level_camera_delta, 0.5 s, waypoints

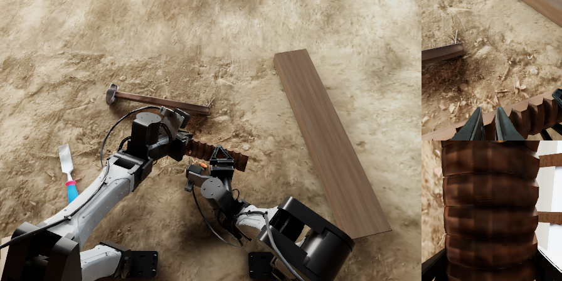R 22 769 277, -8 33 94, 9 -94 34, 72. L -70 711 324, 55 61 57, 80 -20 -56, 14. Camera 853, 0 92 40, 100 0 0

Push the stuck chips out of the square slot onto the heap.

R517508496499507498483 L500507500498499501499
